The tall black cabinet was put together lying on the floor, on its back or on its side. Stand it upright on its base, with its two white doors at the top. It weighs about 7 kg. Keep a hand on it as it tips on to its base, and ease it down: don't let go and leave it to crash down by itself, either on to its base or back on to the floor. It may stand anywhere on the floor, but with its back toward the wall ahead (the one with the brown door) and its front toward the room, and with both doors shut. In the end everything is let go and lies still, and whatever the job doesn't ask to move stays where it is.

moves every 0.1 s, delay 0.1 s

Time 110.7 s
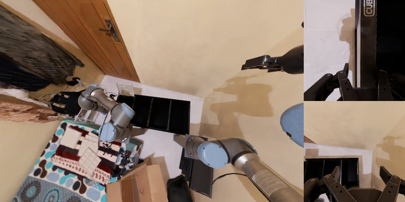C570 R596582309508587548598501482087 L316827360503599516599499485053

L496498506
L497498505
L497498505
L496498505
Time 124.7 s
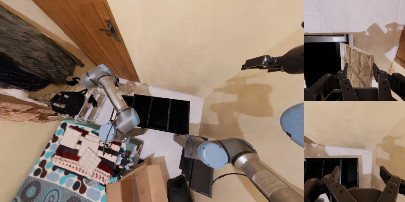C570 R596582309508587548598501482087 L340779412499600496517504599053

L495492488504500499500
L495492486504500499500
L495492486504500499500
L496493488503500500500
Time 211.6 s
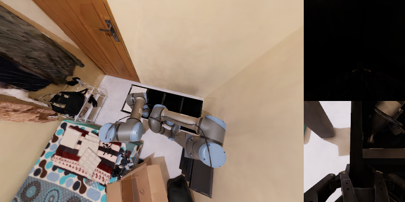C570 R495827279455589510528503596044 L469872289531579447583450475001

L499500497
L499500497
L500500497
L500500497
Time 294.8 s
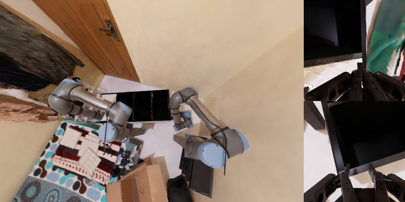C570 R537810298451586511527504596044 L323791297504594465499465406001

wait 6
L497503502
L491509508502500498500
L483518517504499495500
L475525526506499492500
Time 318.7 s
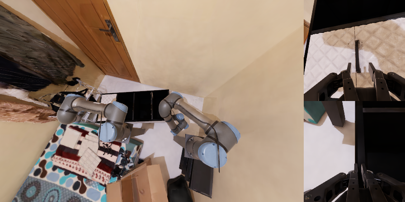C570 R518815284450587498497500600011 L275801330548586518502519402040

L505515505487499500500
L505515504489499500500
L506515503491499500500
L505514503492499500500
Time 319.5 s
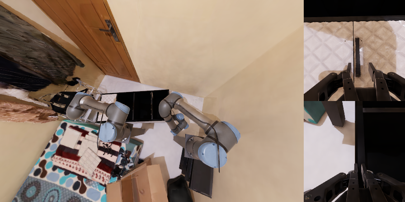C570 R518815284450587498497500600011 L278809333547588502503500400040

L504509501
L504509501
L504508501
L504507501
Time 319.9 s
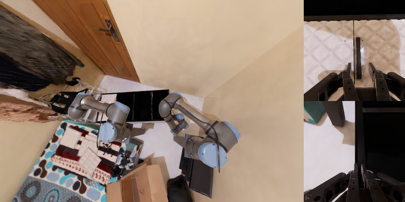C570 R518815284450587498497500600011 L279812333547588502503500400040

L503506501
L503507500
L503506500
L503505500
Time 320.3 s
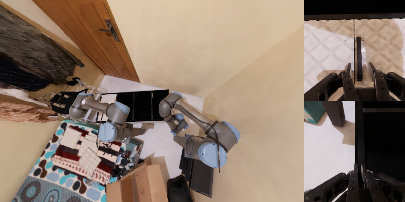C570 R518815284450587498497500600011 L279813334547588502503500400040

L503505500
L503505500
L503505500
L503504500
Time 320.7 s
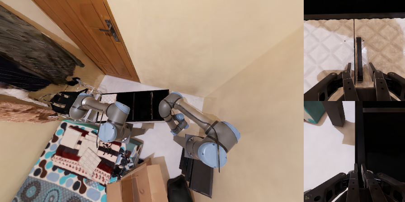C570 R518815284450587498497500600011 L280814334547588502503500400040

L503504500
L503504500
L503505500
L503505499
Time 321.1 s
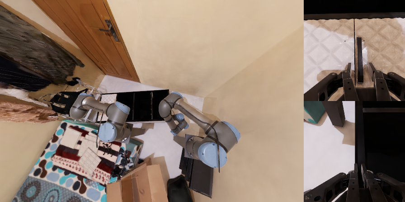C570 R518815284450587498497500600011 L280815334547588502503500400040

L503505499
L503504499
L503505500
L503504500
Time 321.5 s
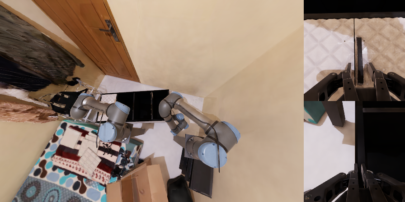C570 R518815284450587498497500600011 L281816334547588502503500400040

L502503500
L502502499
hold
L502502499
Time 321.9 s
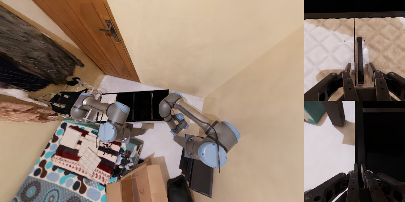C570 R518815284450587498497500600011 L281816334547588502503500400040

L502501499
L501501500
hold
hold
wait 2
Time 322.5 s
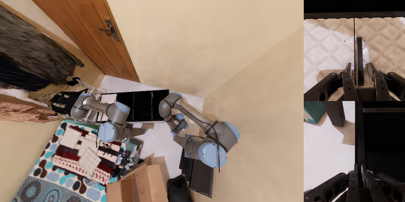C570 R518815284450587498497500600011 L281817334547588502503500400040

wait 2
L500500500500500500460
L500500500500500500460
L500500500500500500463
L500500500500500500479
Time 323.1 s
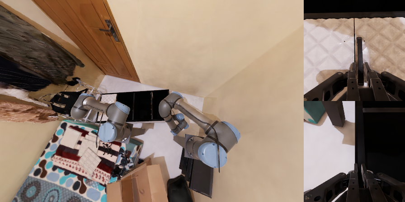C570 R518815284450587498497500600011 L281817334547588502503500400011

L500500500500500500489
L500500500500500500489
L500500500500500500489
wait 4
L500499500
L500498500
L500496499502500500490
L500493499504500500490
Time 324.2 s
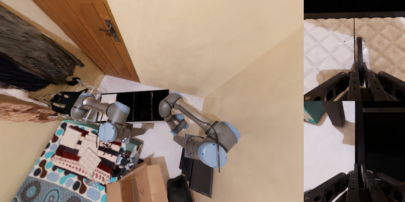C570 R518815284450587498497500600011 L281816334547588502503500400011

L501489499506500500490
L501486498507500500490
L501484497508500500490
L501483497509500500490
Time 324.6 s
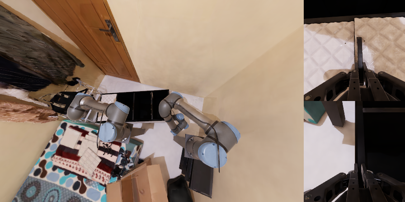C570 R518815284450587498497500600011 L281813333547588508503508400012

L501483496509500500490
L501489497506500500490
L501489497507500500490
L500488496508500500490
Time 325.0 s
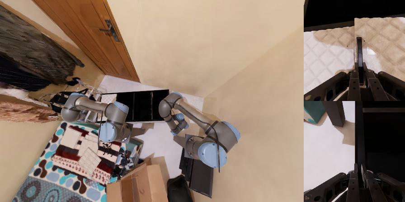C570 R518815284450587498497500600011 L281808332546587517503518402012

L501483495511500499490
L500485495510500500490
L500485494510500500490
L500485494511500500490
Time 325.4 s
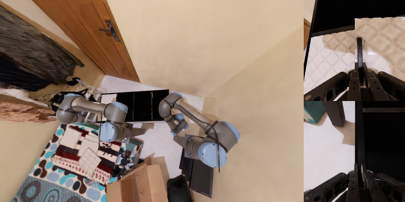C570 R518815284450587498497500600011 L281802331546584529503531405012

L500484493512500500490
L500486494511500500490
L500486493510500500490
L500486492510500500490
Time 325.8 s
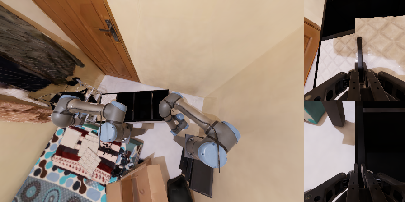C570 R518815284450587498497500600011 L281797329546579540503544410012

L500484491512500500490
L500486492511500501490
L500487492511500500490
L500487491511500500490
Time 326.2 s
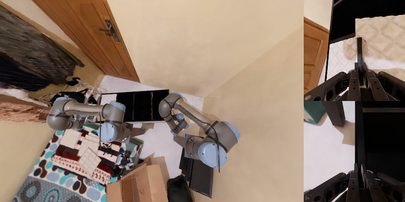C570 R518815284450587498497500600011 L281792327545574550503555416012

L500486490512500500490
L500487490510500500490
L500487490510500500490
L500487489511501500490
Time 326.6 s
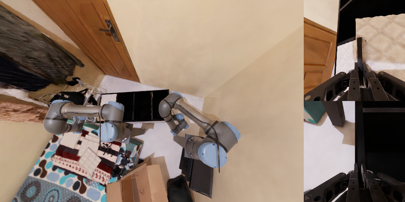C570 R518815284450587498497500600011 L282787323546565560503567426012

L500486488512501500490
L500488489511500500490
L500489489510500500490
L500489488511500500490
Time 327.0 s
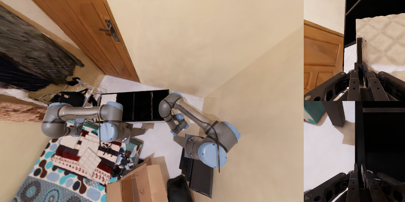C570 R518815284450587498497500600011 L282783320546557568503576435012

L500488487512501500490
L500489488511500500490
L500490488511500501490
L500490487511500501490
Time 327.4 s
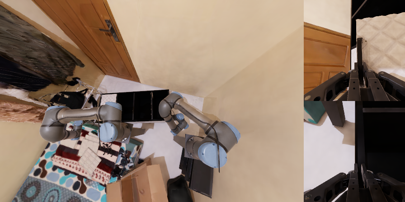C570 R518815284450587498497500600011 L282779315546546576502585447013

L500490487512500500490
L500491488511500500490
L500492488511500500490
L500492486511501501490
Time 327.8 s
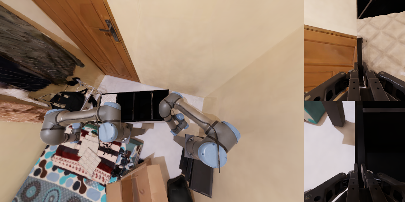C570 R518815284450587498497500600011 L282775311546535582502592460013

L500491485512501500490
L500492486511500500490
L500493486511500500490
L500493486511500501490
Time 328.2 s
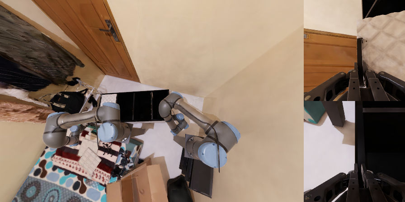C570 R518815284450587498497500600011 L282772306546523585501596473013

L500493486511500501490
L500495489508500500490
L500496490507500500490
L500496490507501500490
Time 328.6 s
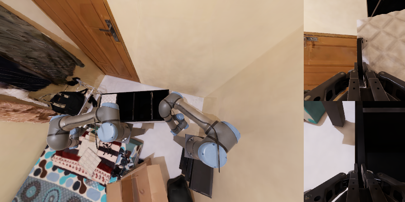C570 R518815284450587498497500600011 L282770302547513587501599484013

L500495489508500500490
L500496490507500500490
L500497492505500500490
L500497493505500500490
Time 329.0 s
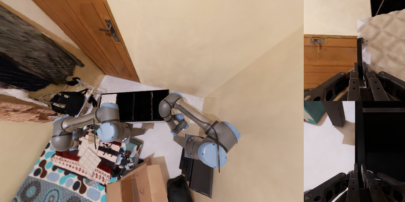C570 R518815284450587498497500600011 L283769298547506588501600493013

L500498493505500500490
L500497492505500500490
L499498493504500501490
L500498493504500501490
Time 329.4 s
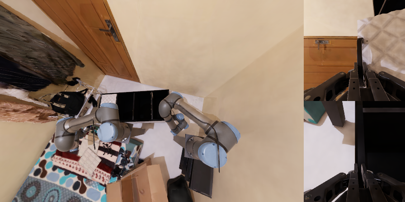C570 R518815284450587498497500600011 L283768296547501588501600499013

L499498494503500500490
L499498495503500500490
L499499495
L499499495502500500490
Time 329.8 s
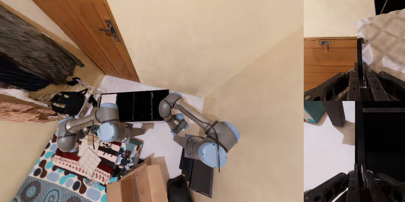C570 R518815284450587498497500600011 L283768295547498588500600503013

L500499495502500500490
L499499496
L499499496
L499499496502500500490
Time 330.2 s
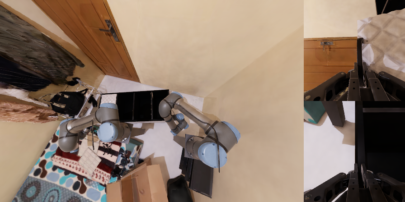C570 R518815284450587498497500600011 L283768294547496588500600504013

L499499496
L499499496
L499499497501500501490
L499499496
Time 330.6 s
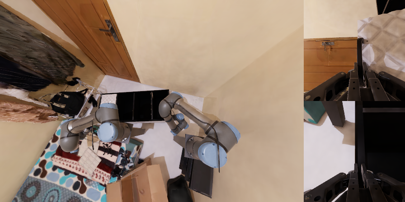C570 R518815284450587498497500600011 L283768293547494588500600506013

L499499496502500500490
L499499496
L499499496502500500490
L499499496
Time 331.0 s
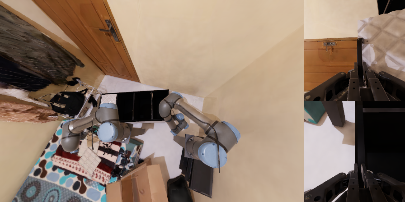C570 R518815284450587498497500600011 L283767292547493588501600508013

L499499497
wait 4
L499499499
L499498500
hold
L499498500
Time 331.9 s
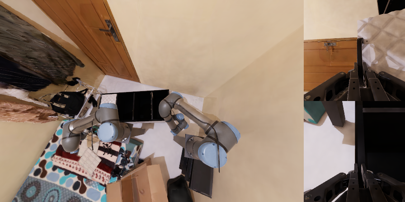C570 R518815284450587498497500600011 L283767291547492588500600509013

L499498500
L499497500
L499497500
L499497501
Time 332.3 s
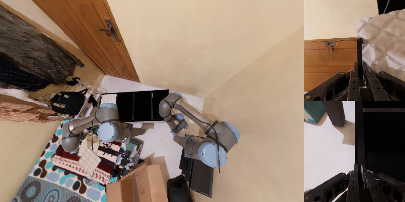C570 R518815284450587498497500600011 L282767291547492588500600509013

L500497501
L501497501
L501497501
L501498501
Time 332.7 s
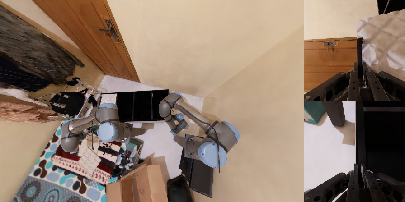C570 R518815284450587498497500600011 L282766291547492588500600509013

L501498501
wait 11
L501499501
L501498502
L501498502
L501497503
L501498502499500500490
L501497503
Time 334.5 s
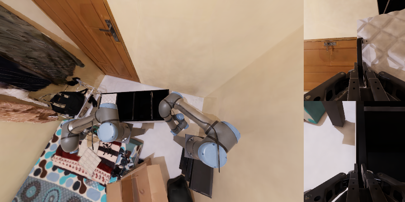C570 R518815284450587498497500600011 L282766292547493588500600509013

L501497503
L500497502
L500497502
L500497502
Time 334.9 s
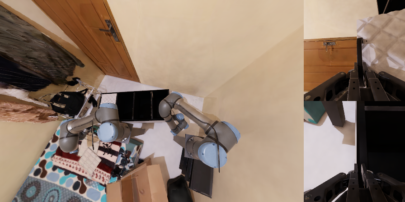C570 R518815284450587498497500600011 L282766292547493588499600508013

L501497503
L501497503
L501497502499501499490
L501497502
L501497502
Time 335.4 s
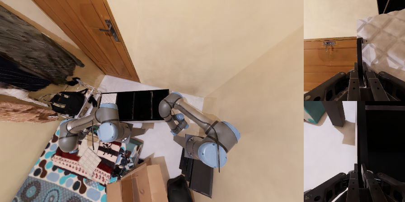C570 R518815284450587498497500600011 L282765293547494588500600507013

L501497502
L501497502
L502497501
L502496501
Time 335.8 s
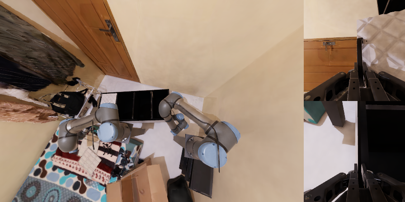C570 R518815284450587498497500600011 L282764293547494588500600507013

L502496501
L502495501
L503495501
L503494501500500501490
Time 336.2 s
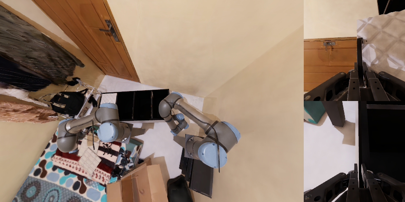C570 R518815284450587498497500600011 L283764293547494588500600507013

L503494501
L503494501
L502494501
L502494501
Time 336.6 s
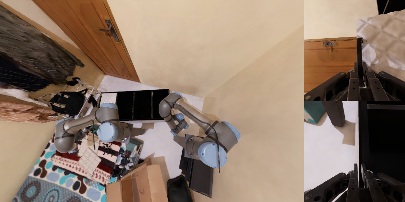C570 R518815284450587498497500600011 L283762294547495588499600507013

L502494500
L503494500
L503494500500501500490
L503494501
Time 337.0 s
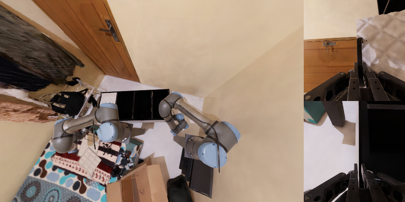C570 R518815284450587498497500600011 L284761294547495588498600507013

L503495501
L503495501
L502496501
L502497500
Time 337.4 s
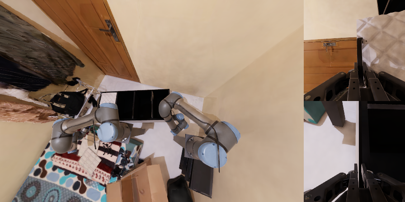C570 R518815284450587498497500600011 L284759294547495588498600507013

L501498500
L501498500
L501498500
L501498501
L501498501
L501498500
L501498500
L501498501
L501498501
L501498500
L501498500
L501498501
L502498501
L502497501
L502496502
R500499500 L502496502500501500490
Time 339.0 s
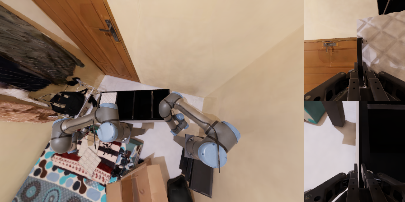C570 R518815284450587498497500600011 L285759294547495588498600507013

R500499501 L502495503
L502494503
R499499502500501500500 L503493504500501501490
R499499502 L503492505
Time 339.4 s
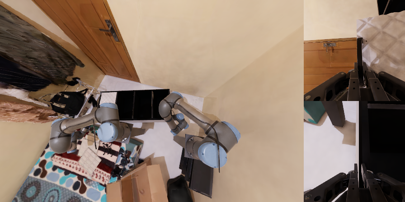C570 R518815284450587498497500600011 L285758295548496588498600506013

R499499503499501500500 L503491506
R500499504 L503490507500501500490
R500499505498501501500 L504488508500502501490
R500499505 L504487508
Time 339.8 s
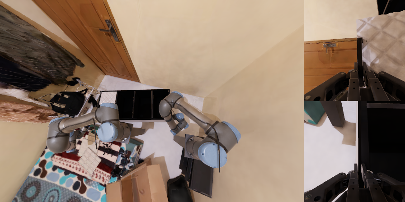C570 R518815285450587498498501600011 L286755297548496588496600506013

R500499506499502500500 L505486508
R500499505499502500500 L505486508501501501490
R500499505 L505485509
R500499503 L505485510501502501490
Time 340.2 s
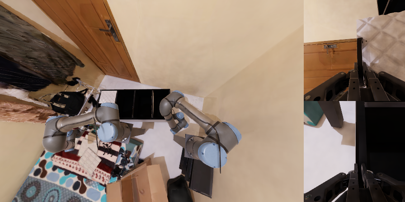C570 R518815287450586497500503600011 L287750300549497587494600507013

R500498502499501500500 L505486510500502501490
R500498502 L505486510
L505486509501502501490
R500499501499501500500 L505485509
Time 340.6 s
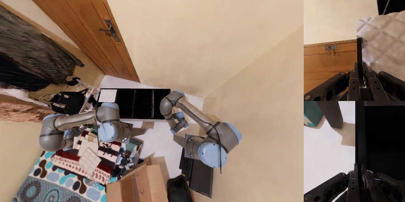C570 R518814287450586497501504600011 L288746303551497586493599507013

L505485509501502501490
L506484509
R499499500499501500500 L505486510500502502490
R499499501 L505485509
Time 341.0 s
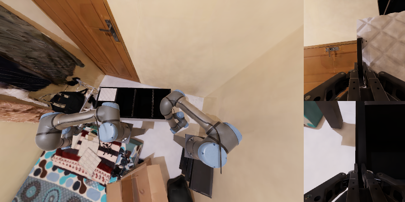C570 R518814287450586497502505600011 L290742305552497585492599508013

R500499501 L505486509501502502490
R500499501499501500500 L506485509
L505486510
R500499500498501500500 L506485509500501501490
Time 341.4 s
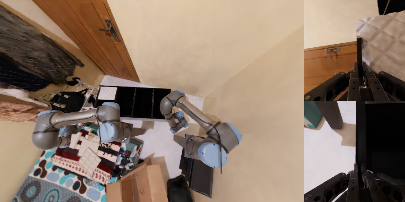C570 R518814288450586496503506600011 L291737308553498585490599509013

L506486509501502501490
R500499501 L506485509501502502490
R500499501499501500500 L506485509
L506486509500501501490
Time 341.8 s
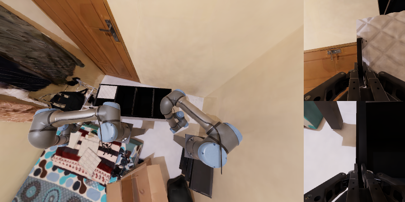C570 R518813288450586495504507600011 L293733312555498584488599510013

L504490506
L504491506500501501490
R500499500499501500500 L504491505
L504490506501502501490
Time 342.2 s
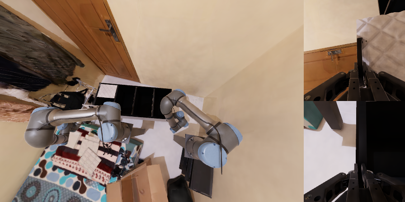C570 R518813288450586495505508600011 L295729314555499583486599510013

L504491505
L504491505
L505491505
R500500501499501500500 L504492505
